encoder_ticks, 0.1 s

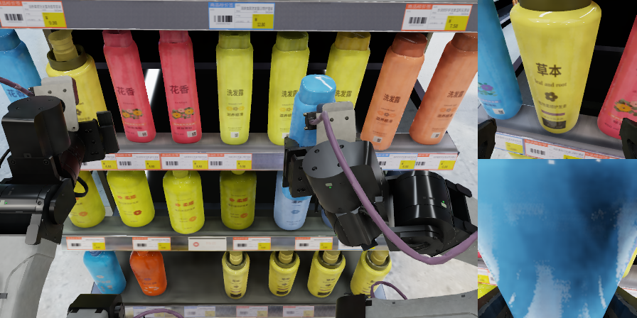R joints 76 40 64 -51 64 25, 181 -118 406, 96 17 -20, 17 -98 -1, 58. L joints 0 37 60 -38 -12 -3, 243 264 392, 94 20 -27, 21 -98 0, 88. Camera -247 -8 810, 69 -1 -72, 0 -100 1
2917,2507,2781,1464,2775,2336,58,2048,2471,2727,1611,1917,2011,88

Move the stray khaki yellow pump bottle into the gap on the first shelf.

2917,2507,2781,1464,2775,2336,17,2066,2495,2719,1659,1950,2020,89
